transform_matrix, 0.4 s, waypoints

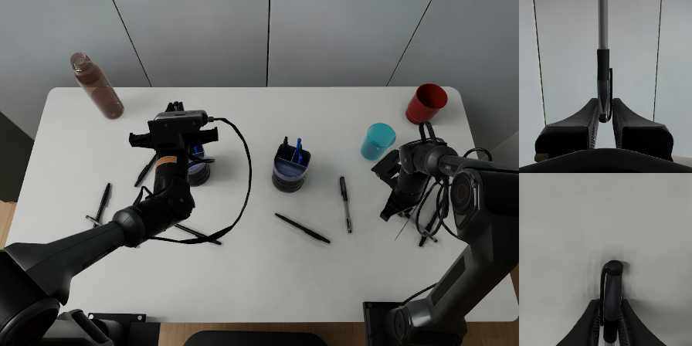R 268 -373 15, -20 -16 -97, 63 -78 0, 13. L 415 144 262, 98 5 -19, -5 100 1, 13. Camera 11 -8 863, 40 -1 -92, -3 -100 0
right matrix: 0.750 0.631 -0.197 0.268 0.609 -0.776 -0.165 -0.373 -0.257 0.004 -0.966 0.015; gripper: 0.013
left matrix: -0.186 -0.047 0.981 0.415 -0.003 0.999 0.048 0.144 -0.983 0.006 -0.186 0.262; gripper: 0.013

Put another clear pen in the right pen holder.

right matrix: 0.770 0.630 -0.097 0.276 0.611 -0.773 -0.172 -0.360 -0.183 0.074 -0.980 0.057; gripper: 0.000
left matrix: -0.195 -0.033 0.980 0.419 -0.003 0.999 0.033 0.141 -0.981 0.004 -0.195 0.210; gripper: 0.000
